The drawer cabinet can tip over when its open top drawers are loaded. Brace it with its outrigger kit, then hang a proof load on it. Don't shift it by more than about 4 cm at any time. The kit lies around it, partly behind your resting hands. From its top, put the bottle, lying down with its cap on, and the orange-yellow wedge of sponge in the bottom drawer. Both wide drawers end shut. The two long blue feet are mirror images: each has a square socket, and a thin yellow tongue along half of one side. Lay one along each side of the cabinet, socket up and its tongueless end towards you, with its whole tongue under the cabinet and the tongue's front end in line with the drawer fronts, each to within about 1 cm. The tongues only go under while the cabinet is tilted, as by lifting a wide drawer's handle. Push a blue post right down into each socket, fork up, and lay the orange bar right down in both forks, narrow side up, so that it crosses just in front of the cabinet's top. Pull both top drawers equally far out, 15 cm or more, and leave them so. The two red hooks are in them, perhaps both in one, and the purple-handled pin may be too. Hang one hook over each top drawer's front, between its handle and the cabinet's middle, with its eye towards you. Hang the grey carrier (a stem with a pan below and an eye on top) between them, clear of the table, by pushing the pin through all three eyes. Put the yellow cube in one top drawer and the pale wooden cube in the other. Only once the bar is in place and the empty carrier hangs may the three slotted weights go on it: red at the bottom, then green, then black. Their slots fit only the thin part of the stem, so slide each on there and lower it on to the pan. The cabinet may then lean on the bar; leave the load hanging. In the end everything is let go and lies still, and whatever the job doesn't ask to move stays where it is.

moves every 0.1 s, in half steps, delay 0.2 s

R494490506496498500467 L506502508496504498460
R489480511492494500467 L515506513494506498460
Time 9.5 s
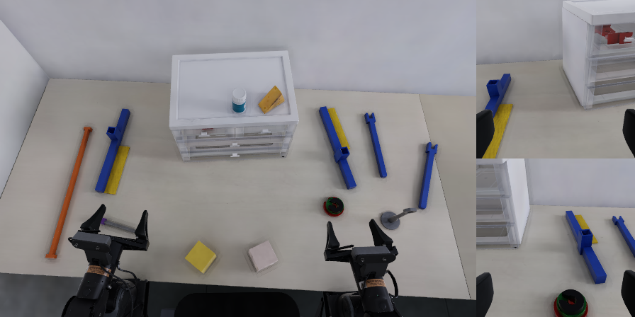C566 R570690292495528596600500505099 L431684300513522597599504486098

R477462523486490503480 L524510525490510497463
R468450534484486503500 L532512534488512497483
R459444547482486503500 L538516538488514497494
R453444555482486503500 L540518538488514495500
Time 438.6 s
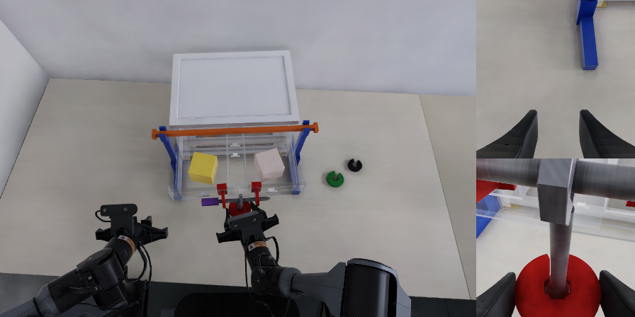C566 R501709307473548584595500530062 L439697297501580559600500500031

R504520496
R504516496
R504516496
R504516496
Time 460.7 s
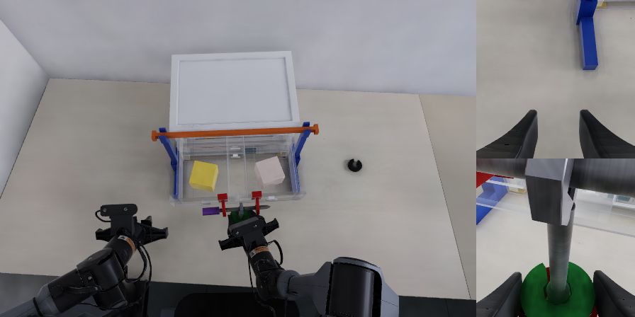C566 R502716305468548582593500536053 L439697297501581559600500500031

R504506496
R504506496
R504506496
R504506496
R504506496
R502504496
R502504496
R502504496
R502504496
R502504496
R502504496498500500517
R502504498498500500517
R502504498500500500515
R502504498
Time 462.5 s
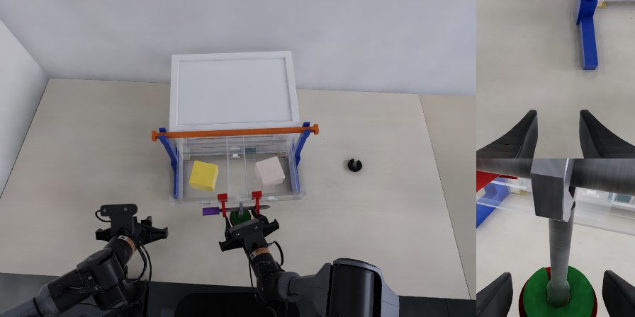C566 R502714302467547582593500538068 L439697297501581559600500500031

R575482477498504504500
R578490499498508504500
R581498517500512506500
R584502527500514506500
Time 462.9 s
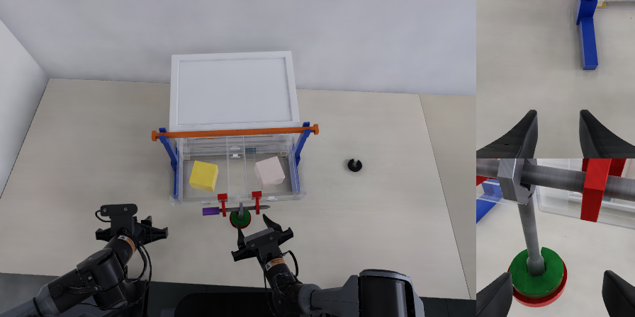C566 R512710297467546583593501537068 L439697297501581559600500500031

R559502522500510504500
R558508527498512502500
R562516532498514500500
R575524540498518500500
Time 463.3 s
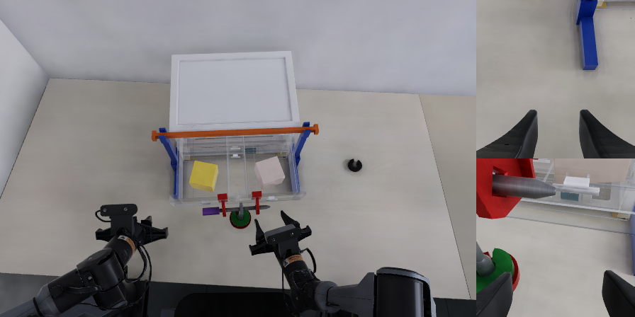C566 R523710301472544585595502531068 L439697297501581559600500500031

R556520529498512498500
R558524527496514496500
R568526528496516496500
R578530531496518496500
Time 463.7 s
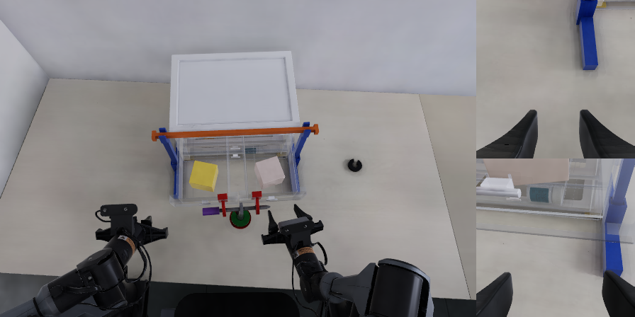C566 R533712307479544587597502523068 L439697297501581559600500500031

R584530529494520496500
R584530527494520496500
R576526523494518496500
R576526525494520496500
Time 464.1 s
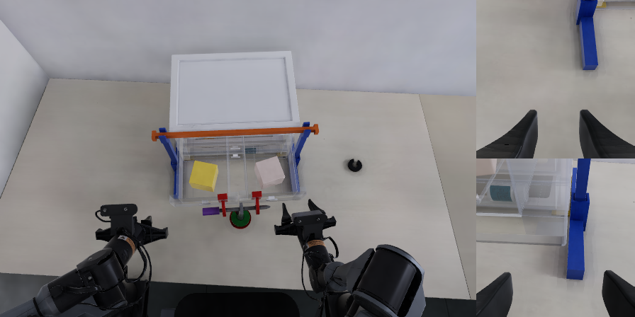C566 R546715312489545589599500512068 L439697297501581559600500500031

R578526529494520496500
R568524524494518496500
R564522530496518498500
R567522540496518498500
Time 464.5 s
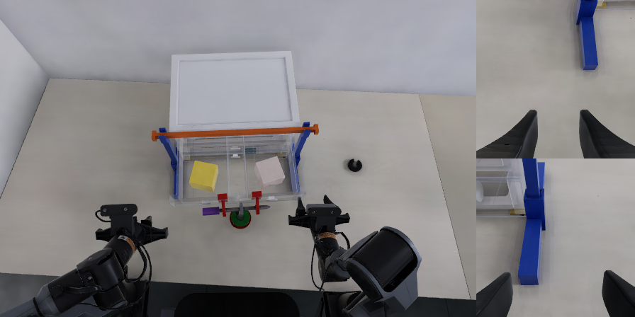C566 R558718317500547588600498501068 L439697297501581559600500500031

R563520542498518500500
R563518546498516500500
R567520546498516500500
R573520550496518500500
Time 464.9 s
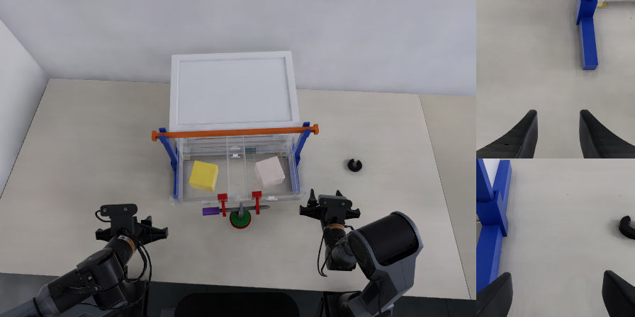C566 R568721323508547588600498492068 L439697297501581559600500500031

R577522545496516500500
R575526542494514500500
R568526534494512498500
R554524527494508498500
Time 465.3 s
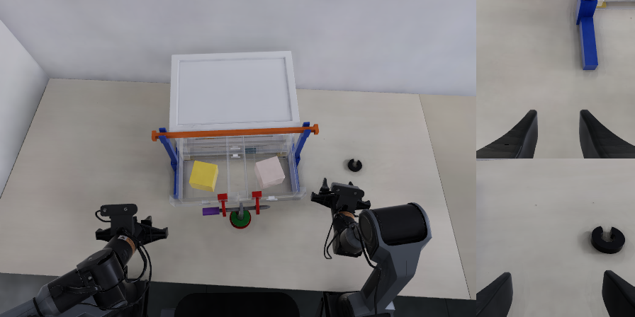C566 R580723332516546587598500482068 L439697297501581559600500500031

R545522521494508500500
R539520516494506500500
R535518512494506500500
R531516508494504500500
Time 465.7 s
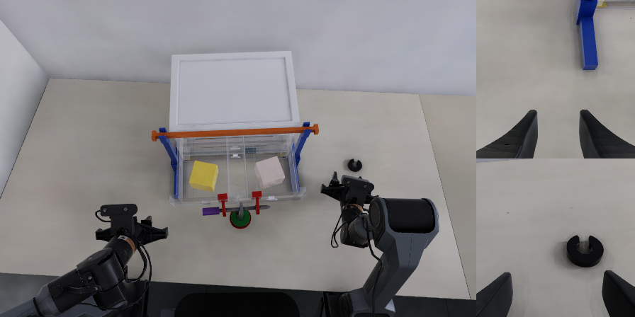C566 R587725336520546586597500478068 L439697297501581559600500500031

R524516507494504500500
R522514507494504500500
R518514503492504500500
R518514503494504500500
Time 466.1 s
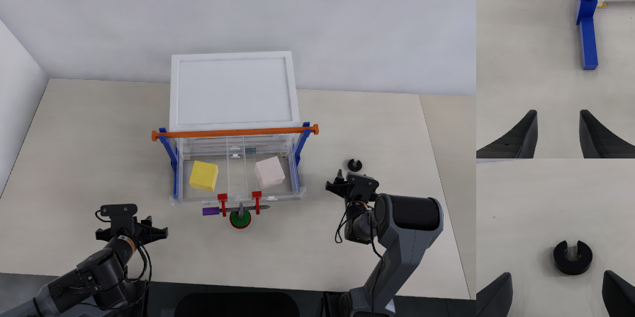C566 R591725338521546586597500476068 L439697297501581559600500500031

R520514503494504500500
R520514503494502500500
R514512501
R510512499494502500500
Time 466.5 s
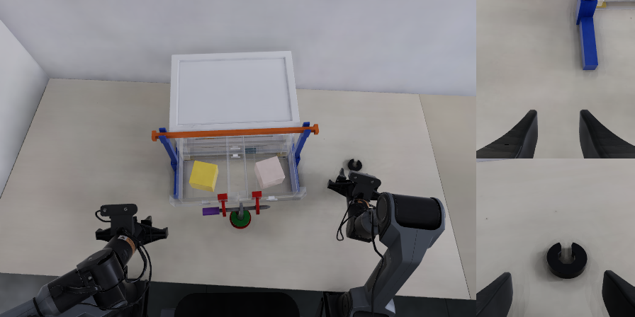C566 R593726339522547586597501475068 L439697297501581559600500500031

R508512498
R508512498
R508512498
R508510498
R508510498
R506510498
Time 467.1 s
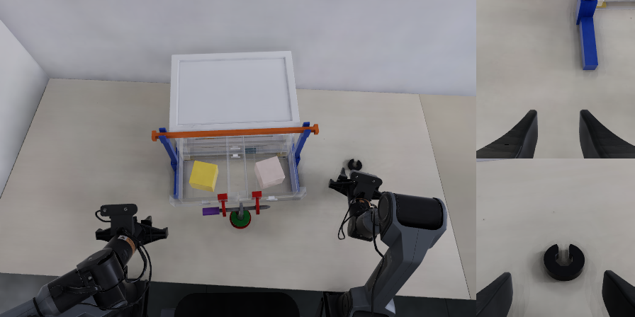C566 R593726339522547585597501475068 L439697297501581559600500500031

R506508498
R506506498
R506506498
R506506498
R506506498
R506506498
R506506498
R506504498
R506504498
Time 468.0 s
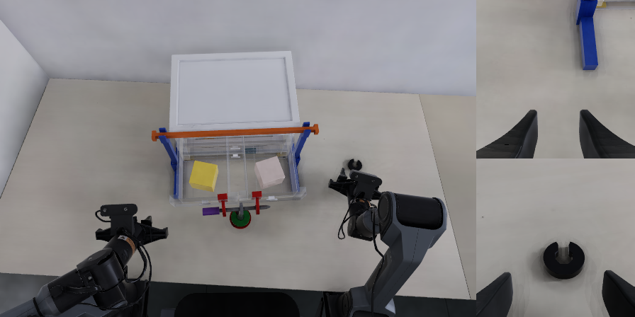C566 R593727339521548585597501475068 L439697297501581559600500500031

R504502500
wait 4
R511512515
R520524533
R523528543
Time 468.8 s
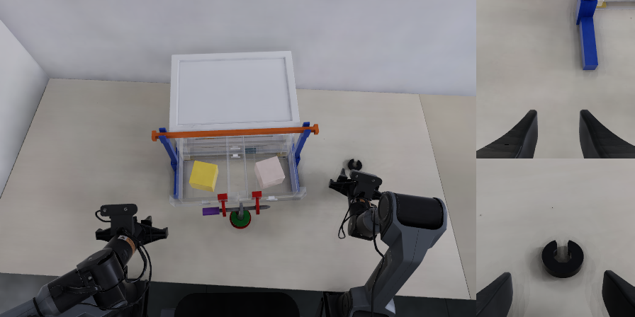C566 R594728339522549584597500475068 L439697297501581559600500500031

R517526545
R509524542
R506522538
R504516530
